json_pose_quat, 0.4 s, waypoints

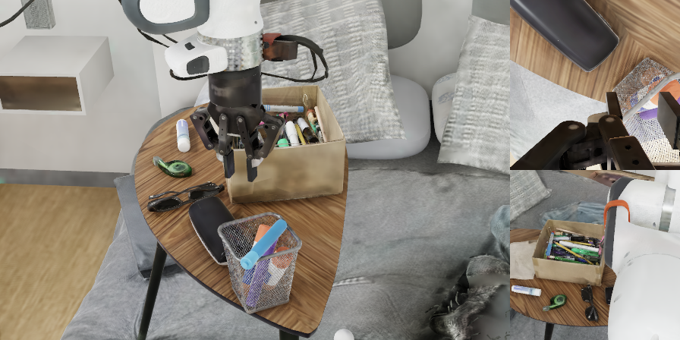R 673 -50 172, 4 -4 -100, 91 -41 6, 32. Camera 656 -1123 820, 3 86 -52, 100 -4 -1
{"arm": {"position": [0.673, -0.050, 0.172], "rotation": [0.030, 0.840, 0.542, 0.006], "gripper": 0.032}}

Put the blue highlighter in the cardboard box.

{"arm": {"position": [0.708, -0.108, 0.158], "rotation": [0.002, 0.854, 0.520, 0.004]}}
